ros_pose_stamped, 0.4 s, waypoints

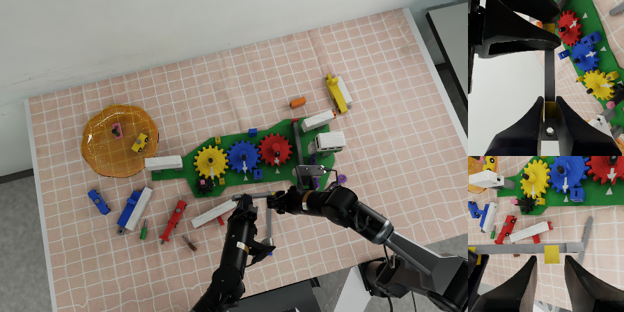R 269 -48 211, 28 44 -85, -10 -87 -48, 29. L 285 33 248, 78 -38 -49, -28 49 -82, 12. Camera 167 97 1180, 25 -7 -97, -27 -96 0
right_pose: {position: {x: 0.2687, y: -0.0476, z: 0.2111}, orientation: {x: -0.959, y: 0.083, z: -0.126, w: 0.240}}
right_gripper: {position: 0.0291}
left_pose: {position: {x: 0.2855, y: 0.0331, z: 0.2484}, orientation: {x: -0.334, y: 0.797, z: -0.379, w: 0.331}}
left_gripper: {position: 0.0116}

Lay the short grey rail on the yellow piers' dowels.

right_pose: {position: {x: 0.2678, y: -0.0962, z: 0.2499}, orientation: {x: -0.956, y: 0.082, z: -0.158, w: 0.232}}
right_gripper: {position: 0.0337}
left_gripper: {position: 0.0000}
